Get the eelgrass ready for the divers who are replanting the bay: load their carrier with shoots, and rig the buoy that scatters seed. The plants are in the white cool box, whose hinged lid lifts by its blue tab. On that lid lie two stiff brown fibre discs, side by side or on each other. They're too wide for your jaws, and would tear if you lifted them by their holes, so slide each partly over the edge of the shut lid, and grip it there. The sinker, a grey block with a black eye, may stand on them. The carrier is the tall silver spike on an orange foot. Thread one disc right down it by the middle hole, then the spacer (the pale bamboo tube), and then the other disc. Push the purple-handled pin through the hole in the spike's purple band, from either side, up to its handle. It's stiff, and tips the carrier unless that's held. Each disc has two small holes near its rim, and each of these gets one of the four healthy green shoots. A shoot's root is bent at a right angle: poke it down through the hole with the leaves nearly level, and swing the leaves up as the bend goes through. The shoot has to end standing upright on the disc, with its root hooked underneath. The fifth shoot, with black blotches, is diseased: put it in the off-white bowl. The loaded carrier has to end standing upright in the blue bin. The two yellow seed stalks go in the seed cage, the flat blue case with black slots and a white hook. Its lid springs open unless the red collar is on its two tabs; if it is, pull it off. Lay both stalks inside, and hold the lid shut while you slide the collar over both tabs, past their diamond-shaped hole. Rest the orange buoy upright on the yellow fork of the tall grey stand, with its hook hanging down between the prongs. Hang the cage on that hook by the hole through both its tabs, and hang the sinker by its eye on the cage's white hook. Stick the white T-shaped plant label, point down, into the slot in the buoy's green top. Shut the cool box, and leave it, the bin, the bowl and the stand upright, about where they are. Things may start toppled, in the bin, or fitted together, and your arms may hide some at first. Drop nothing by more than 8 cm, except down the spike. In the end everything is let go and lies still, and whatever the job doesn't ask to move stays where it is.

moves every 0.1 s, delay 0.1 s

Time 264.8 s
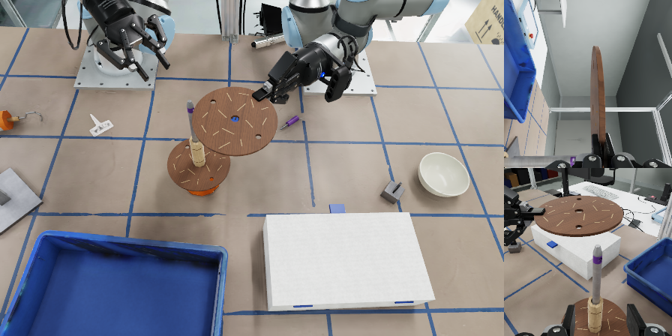C560 R460625374561550438429499429050 L509621357425498434501400502006

L494495506
L497498503
L499499501
hold
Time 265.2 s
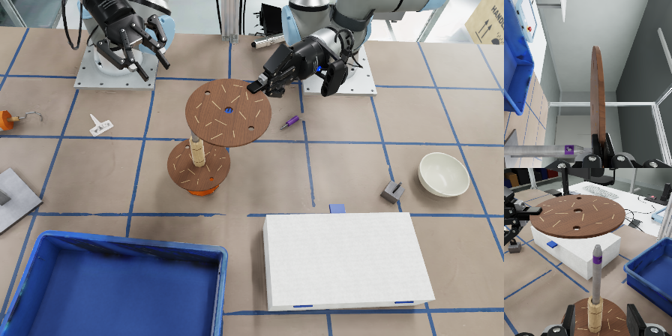C560 R460625374561550438429499429050 L507620359424498435501400501006

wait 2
L495499503
L489499505
L484499507
L480499508
L478499509
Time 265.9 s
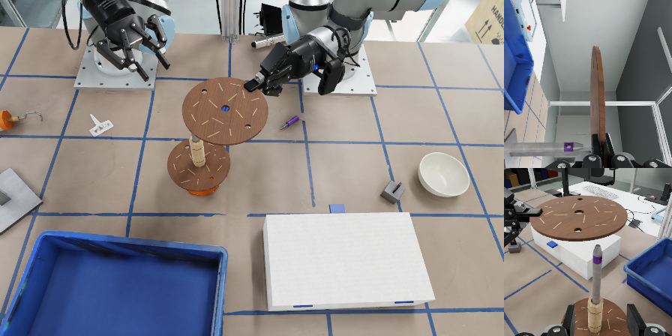C560 R460625374561550438429499429050 L505619360424498435501400501006

L477499509
L477499509
L477499509
L477499509
